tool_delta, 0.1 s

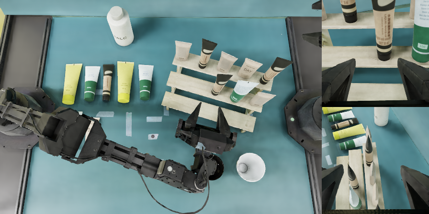R 257 374 258, -79 50 35, 41 0 91, 62. L 115 645 176, 24 19 95, 97 3 -25, 47. Camera 778, -3 96 27, 100 3 0

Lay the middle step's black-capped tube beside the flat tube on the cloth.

R500500500500500500500 L524510504499507496499
